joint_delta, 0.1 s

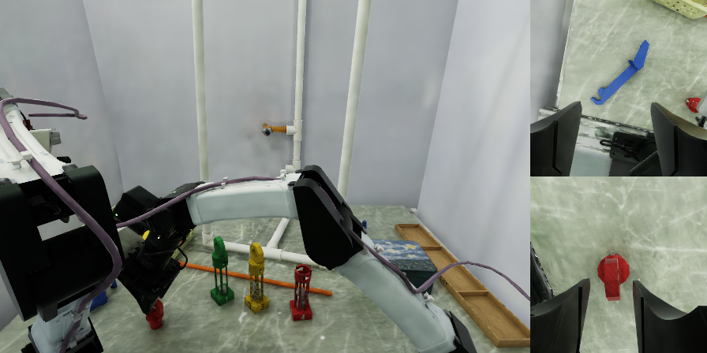R joints 75 138 125 -47 0 0, 146 238 73, 14 50 -86, 97 -26 1, 38. L joints 52 54 73 -74 25 32, 156 422 258, 65 15 -74, 23 -97 0, 64. Camera -321 -11 520, 94 3 -35, 3 -100 0

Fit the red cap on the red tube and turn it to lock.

R499503479523499499501 L500500500500500500499
